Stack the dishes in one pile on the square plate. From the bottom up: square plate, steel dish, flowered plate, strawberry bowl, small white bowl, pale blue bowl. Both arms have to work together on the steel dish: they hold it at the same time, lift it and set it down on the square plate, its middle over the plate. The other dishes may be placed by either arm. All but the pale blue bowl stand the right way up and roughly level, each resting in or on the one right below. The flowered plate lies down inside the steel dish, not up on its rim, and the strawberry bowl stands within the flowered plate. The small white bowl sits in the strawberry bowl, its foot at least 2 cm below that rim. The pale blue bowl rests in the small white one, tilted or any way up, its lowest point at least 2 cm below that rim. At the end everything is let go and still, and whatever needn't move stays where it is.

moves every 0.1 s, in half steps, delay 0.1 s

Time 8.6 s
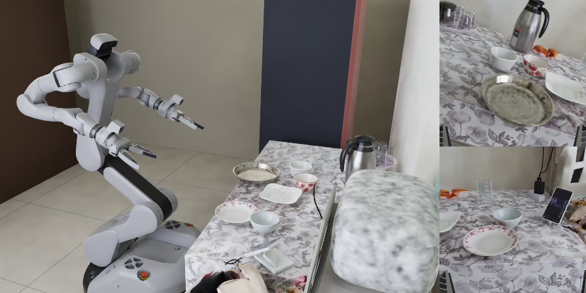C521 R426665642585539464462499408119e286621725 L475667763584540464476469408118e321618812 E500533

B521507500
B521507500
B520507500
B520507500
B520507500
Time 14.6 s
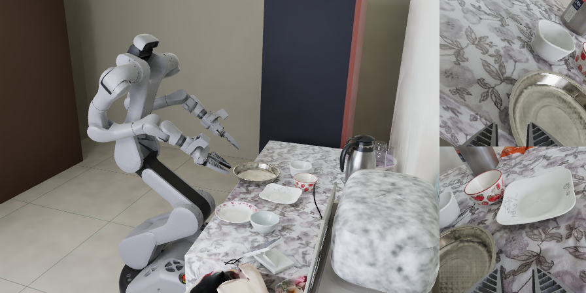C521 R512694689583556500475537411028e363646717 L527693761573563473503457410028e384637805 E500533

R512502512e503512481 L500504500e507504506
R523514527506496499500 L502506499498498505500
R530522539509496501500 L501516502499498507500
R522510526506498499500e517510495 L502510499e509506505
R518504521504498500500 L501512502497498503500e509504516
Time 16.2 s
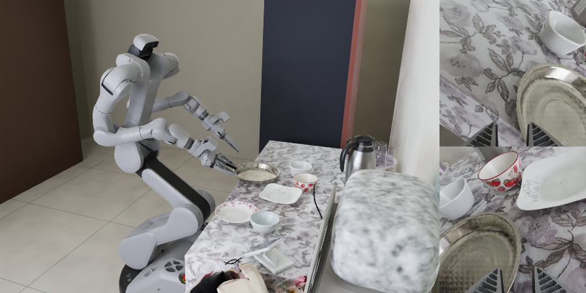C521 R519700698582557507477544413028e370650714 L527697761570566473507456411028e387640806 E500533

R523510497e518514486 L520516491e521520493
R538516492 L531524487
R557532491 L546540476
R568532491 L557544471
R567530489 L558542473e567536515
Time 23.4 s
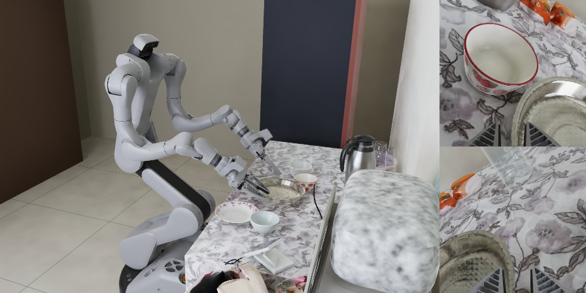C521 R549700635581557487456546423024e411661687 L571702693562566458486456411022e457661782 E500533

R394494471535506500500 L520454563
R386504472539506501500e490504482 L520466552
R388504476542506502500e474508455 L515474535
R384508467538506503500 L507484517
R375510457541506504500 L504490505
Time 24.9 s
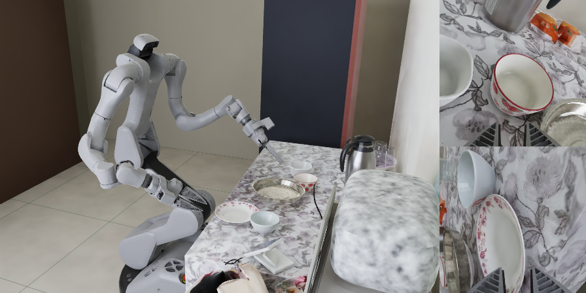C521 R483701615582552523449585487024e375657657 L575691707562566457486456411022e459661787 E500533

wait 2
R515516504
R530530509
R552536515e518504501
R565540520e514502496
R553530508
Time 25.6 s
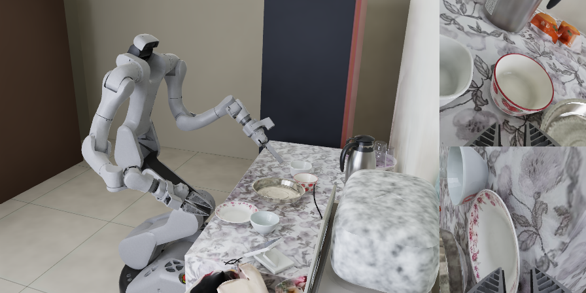C521 R491709618582553523449585487024e379658658 L575691707562566457486456411022e459661787 E500533

R547514504
R544506505e503496488
R540504507e496494484
R517502495
R506498498
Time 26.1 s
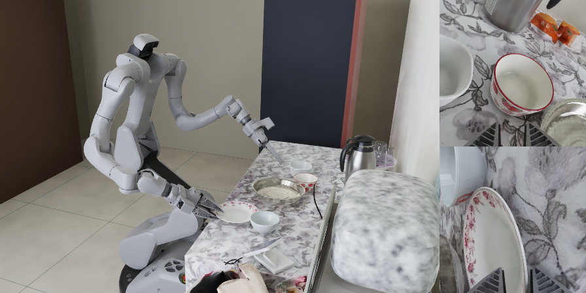C521 R501714620582553523449585487024e381658657 L575691707562566457486456411022e459661787 E500533

R504496498
R504496498
R504496498
R504496498
R502496499
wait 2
R502498499500500500477
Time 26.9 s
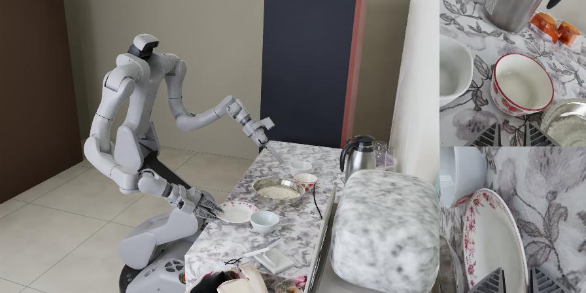C521 R501714620582553523449585487024e381658657 L575691707562566457486456411022e459661787 E500533

R502498499500500500477
hold
hold
hold
R496478506
R489458511500498500496
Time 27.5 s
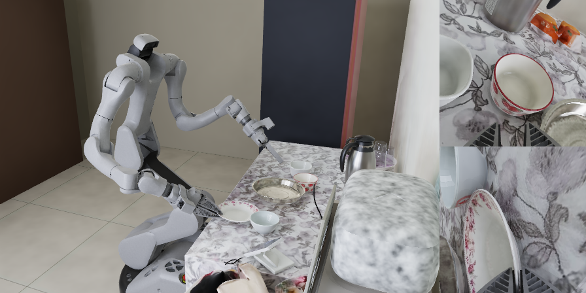C521 R501713620582553523449585487005e381657656 L575691707562566457486456411022e459661787 E500533

R488430507499492503496
R493410503498488505496e467470447
R529420518493484505496e490470437
R560450538492482508496
R587466546493484505496
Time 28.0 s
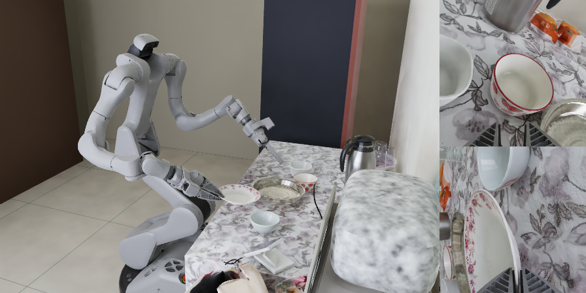C521 R504696626577555531448583482005e379653648 L575691707562566457486456411022e459661787 E500533

R602478546494486502496
R605482549496486502496e575486457
R607480546496486502496e581480457
R607478537496488502496
R611476542496488502496
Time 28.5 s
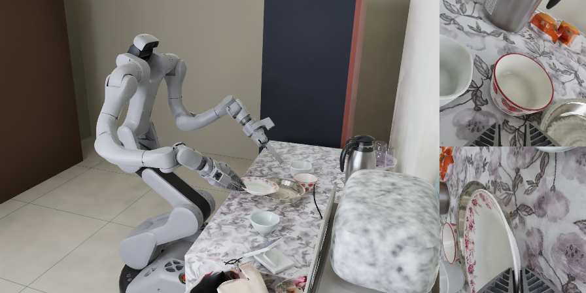C521 R528694642569560540447580472005e397651639 L575691707562566457486456411022e459661787 E500533

R606478544497490499496
R598482541497490499496e590476492
R571492535497494499496e560478492
R554492514
R527498508
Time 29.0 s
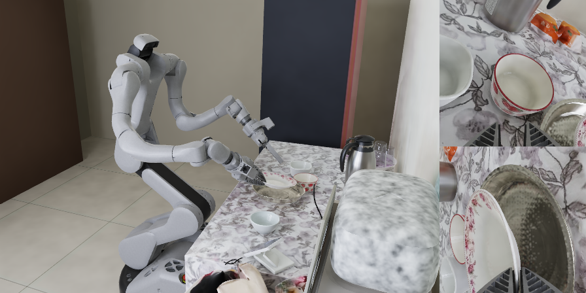C521 R549693653564562544448578466005e418647638 L575691707562566457486456411022e459661787 E500533

R509496507
R504496498
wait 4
R505516502
R507534501
R507544506
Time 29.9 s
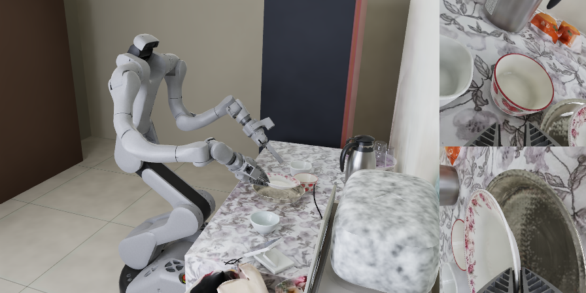C521 R552695653565562544448579466005e420647639 L575691707562566457486456411022e459661787 E500533

R507544506
R504534505
R501526502
R499512503500498500514
R499504503500498500511
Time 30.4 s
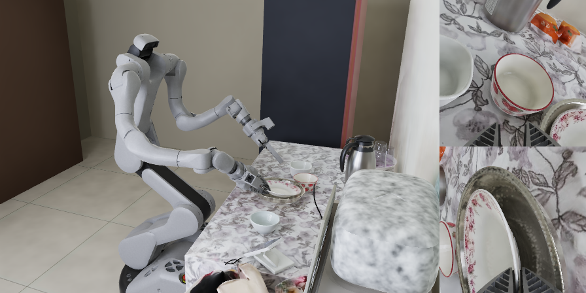C521 R553704653565562544448579466006e422647640 L575691707562566457486456411022e459661787 E500533

R497502503500500500509
R496506502
R496508500
R495508498
R495506498
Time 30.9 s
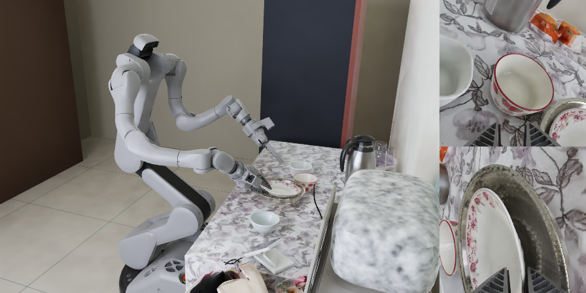C521 R553703654566561544449579466015e422647640 L575691707562566457486456411022e459661787 E500533

R496506500
R497504499
hold
hold
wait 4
R487492490 L507502497505494496518
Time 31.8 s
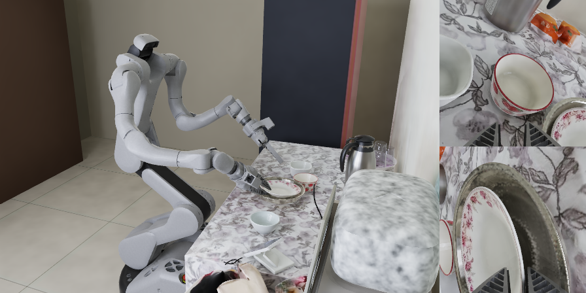C521 R553704654565562544449579466015e421647640 L575691707562566457486456411022e459661787 E500533

R475482482 L516506496509488492518
R465474478 L524514494516478487510
R460468478 L532518493521470482500
R453466450489496500525 L533516490519470483500e490500435
R449466426476494499525 L534514492519472483500e493494427
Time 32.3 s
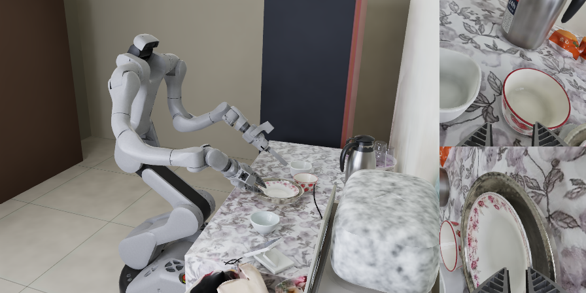C521 R546699648565563543448578465021e415647636 L581694706575563478497470404038e459661781 E500533

R453476400464494496513 L520506481512480488500
R454490387455492495500 L514504487508486492500
R456492386453492496500 L512498497502492495500
R457490388454492498500 L506496498
R457492388454492498500 L502496499e490500487
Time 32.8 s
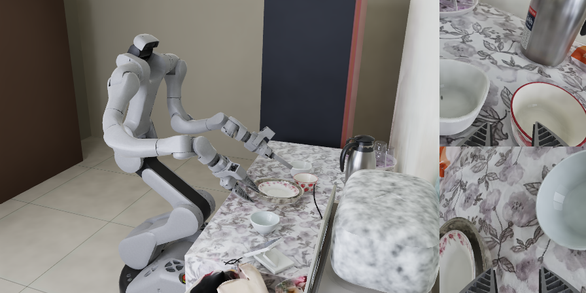C521 R534695620565573521452561436040e405640627 L585696704582557495508479403038e459659771 E500533

R457492388455490495500 Le489500485
R460494402460490498500 L497502497
R462498412462492499500e457484490
R474494435472496497500e465492495
R480502467484496498500
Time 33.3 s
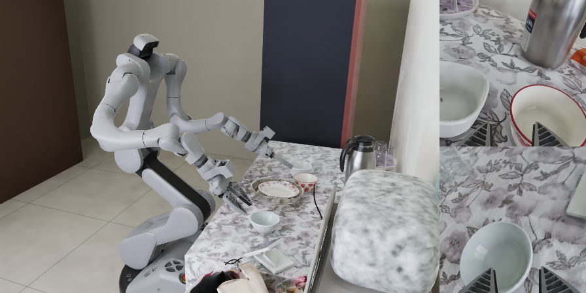C521 R525693591567574496458532415040e395635621 L585696704582557495509478403038e457659769 E500533

R490502487494498501500
hold
R502498504
R502498506
R502498506
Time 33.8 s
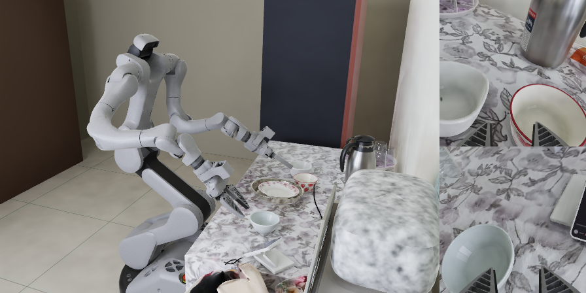C521 R523693587567574492459528413040e392634621 L585696704582557495509478403038e457659769 E500533

R501498506
R501500506
hold
hold
L517512499
L534524499
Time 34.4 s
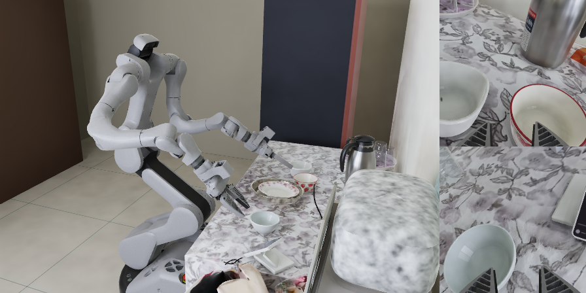C521 R523693588567574493459528413040e392634621 L586697704582557494509478403038e458659769 E500533

L554530499
L566536498
L562530498
L551520498
L540514498
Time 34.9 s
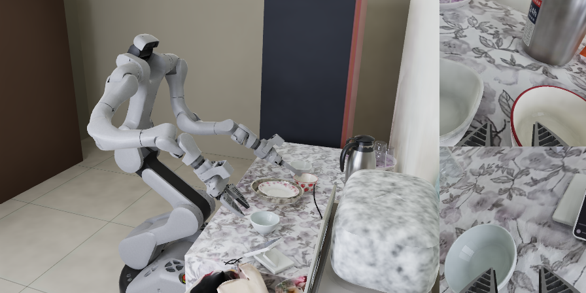C521 R523693588567574493459528413040e392634621 L598706703581558494508479403038e467657768 E500533

L535512500
L522504501
L512496502
L507496501
L505496502
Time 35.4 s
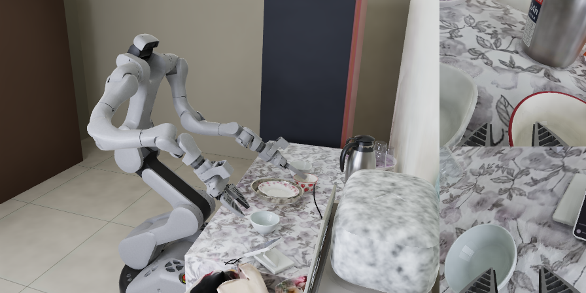C521 R523693588567574493459528413040e392634621 L602709703582557494508478403038e471655767 E500533

L503496501
hold
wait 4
L500500500500500500462
L500500500500500500462
L500500500500500500481
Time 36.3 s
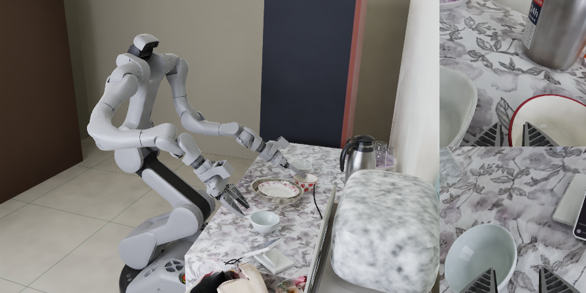C521 R523693588567574493459528413040e392634621 L603708703582557495509478403014e472655767 E500533

L500502500500500500492
L500502500500500500492
L500500500501500502492
L500482500
L500462500
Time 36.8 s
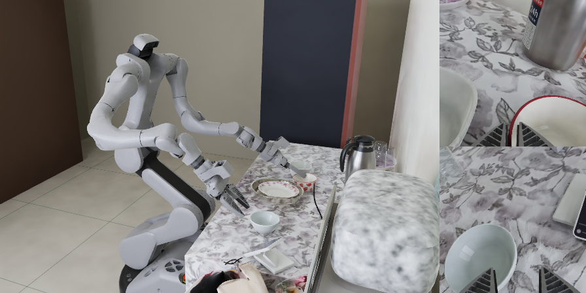C521 R523693588567574493459528413040e392634621 L603708703582557495509479403008e472654767 E500533

L503428497498506501492
L504408494498512501492
L482406479500516500492
L459414461501518502492
L433452439500518504492
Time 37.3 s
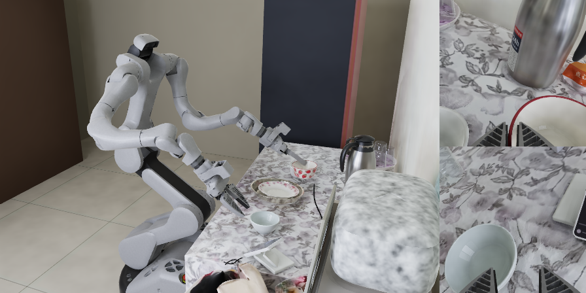C521 R523693588567574493459528413040e392634621 L601689701581558488501479402008e472654768 E500533

L417484427500516504492
L408502422500516504492
L410504425500514504492
L417512433499512503492
L425518441499510503493
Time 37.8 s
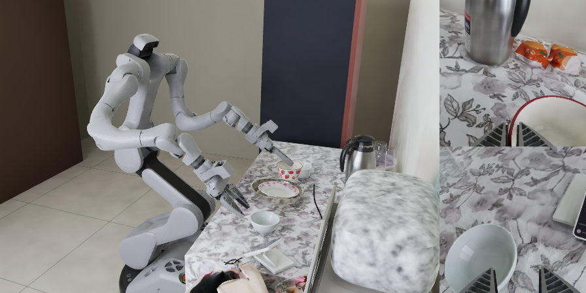C521 R523693588567574493459528413040e392634621 L581685683577560477487479403008e465656764 E500533

L450528465e465506489
L469530478e472504495
L481522486
L491508493
L499502498
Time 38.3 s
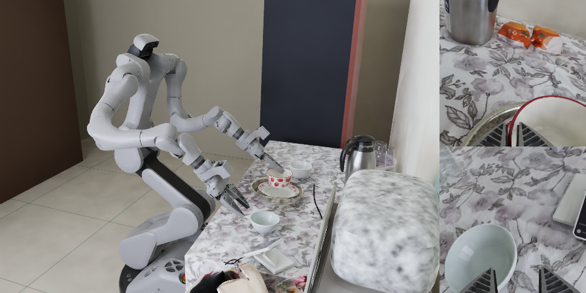C521 R523693588567574493459528413040e392634621 L572690676575561475485479403008e459657762 E500533

L498500496
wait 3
L498516496
L498530496
L498540501
L500538500
L500532500
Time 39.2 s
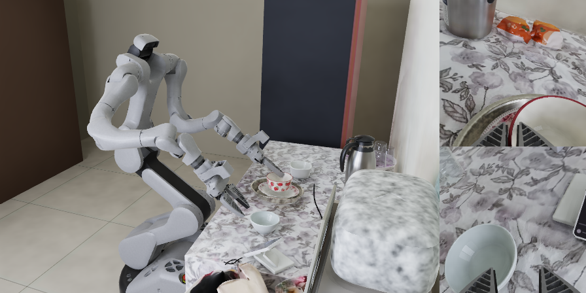C521 R523693588567574493459528413040e392634621 L572696674575561474485479404008e459658763 E500533

L499526503
L499514503500502500517
L499506503500502500516
L499502503500500500514
hold
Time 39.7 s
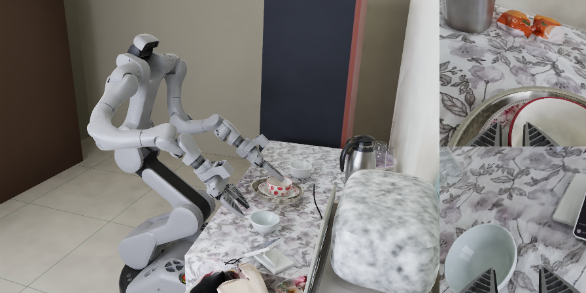C521 R523693588567574493459528413040e392634621 L572699674575560474484479404020e459658765 E500533

hold
hold
L498482505
L495462509
L497452529500498500518
L501452548500496500518
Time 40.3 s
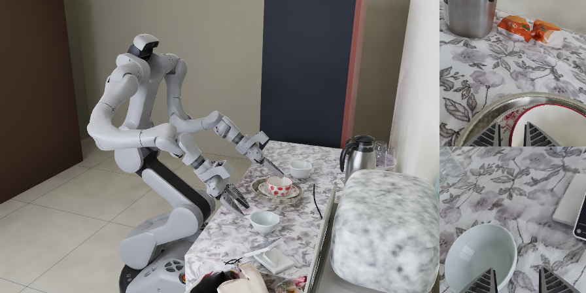C521 R523693588567574493459528413040e392634621 L571696675575560474484479404022e458658765 E500533

L510478580500492500510
L519502605500488500500
L521516617502486499500
L522514612499488498500
L522514612499488498500
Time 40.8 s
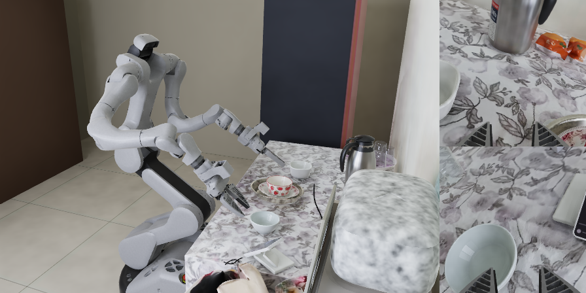C521 R523693588567574493459528413040e392634621 L576691699578559481493478403038e453661773 E500533

L522514612499488498500e466508538
L521512611499488498500e467506534
L519514611499488498500
L518512599499488498500
L517508586499490498500
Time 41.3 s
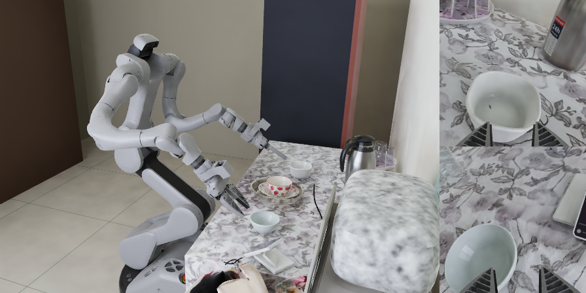C521 R523693588567574493459528413040e392634621 L582694729581558490504477403038e447663783 E500533

L512504560499494498500
L507504543500496500500
L504502520
L501500506
hold
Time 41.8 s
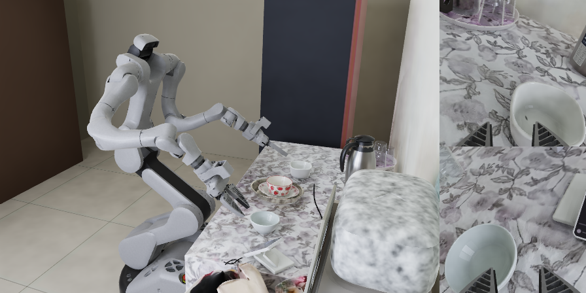C521 R523693588567574493459528413040e392634621 L585695741582557494509477403038e445663788 E500533

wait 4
L517512499
L536524498
L556532500
L570536501
L563530499
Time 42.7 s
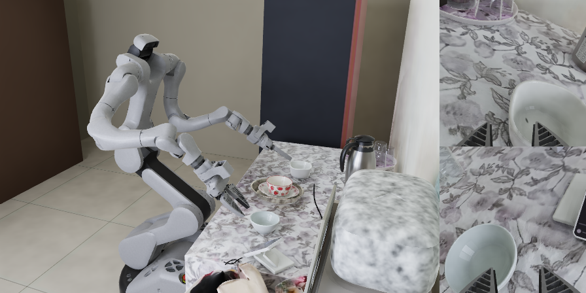C521 R523693588567574493459528413040e392634621 L592701740581558493508477403038e450662788 E500533

L552522500
L542516502
L536514502
L522504501
L510498504
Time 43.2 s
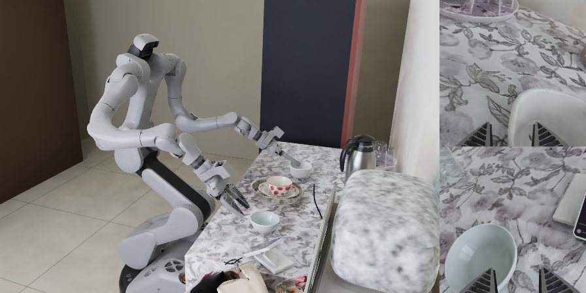C521 R523693588567574493459528413040e392634621 L602707739581558493508477403038e459661787 E500533

L504496505
L503496503
L503496503
L503498503
L503498503
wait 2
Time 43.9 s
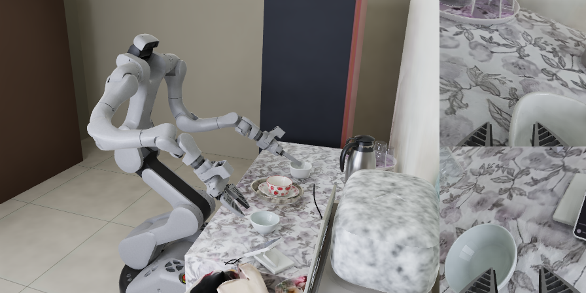C521 R523693588567574493459528413040e392634621 L603707740582557493508477403038e460660787 E500533

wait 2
L500500500500500500462
L500500500500500500462
L500500500500500500481
L498500501500500500491
L498500501500500500491
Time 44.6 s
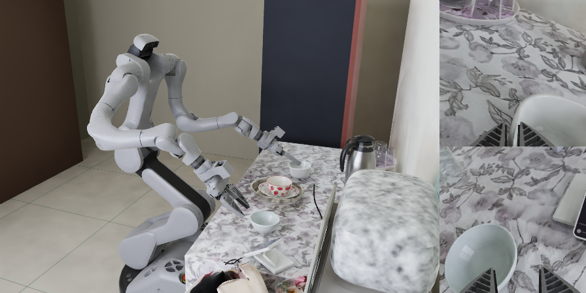C521 R523693588567574493459528413040e392634621 L603707740582557493508477403010e460660787 E500533

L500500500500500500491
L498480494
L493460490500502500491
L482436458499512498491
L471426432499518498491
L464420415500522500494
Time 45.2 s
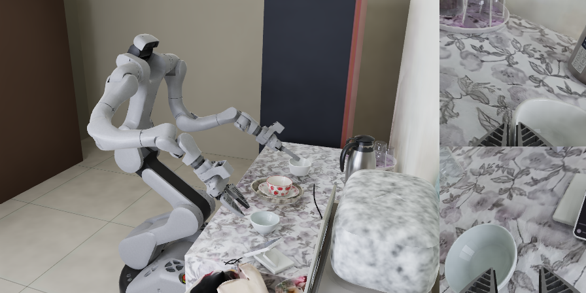C521 R523693588567574493459528413040e392634621 L601698735582557490503477403003e460660786 E500533

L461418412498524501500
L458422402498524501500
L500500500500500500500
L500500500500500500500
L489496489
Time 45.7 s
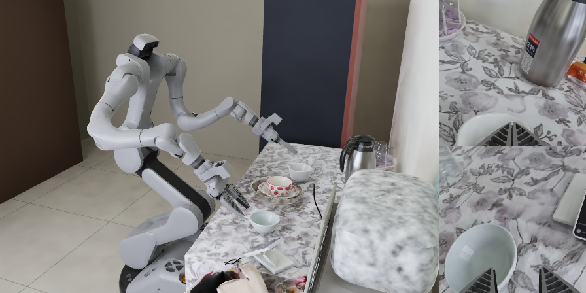C521 R523693588567574493459528413040e392634621 L595686721580557479491477403000e462660783 E500533

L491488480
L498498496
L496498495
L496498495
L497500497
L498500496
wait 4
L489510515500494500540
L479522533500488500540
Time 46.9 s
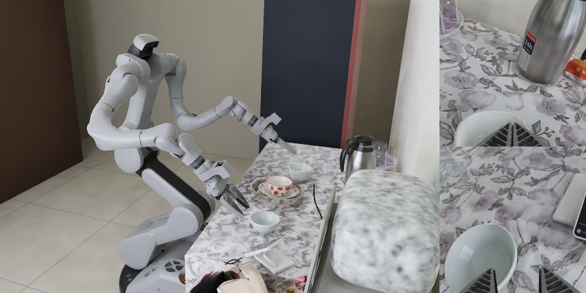C521 R523693588567574493459528413040e392634621 L594685719579557478490477403000e462660783 E500533

L469538555500480500528
L461546567500474500507
L463540555500478500500
L470532541500484500500
L485516526500492500500
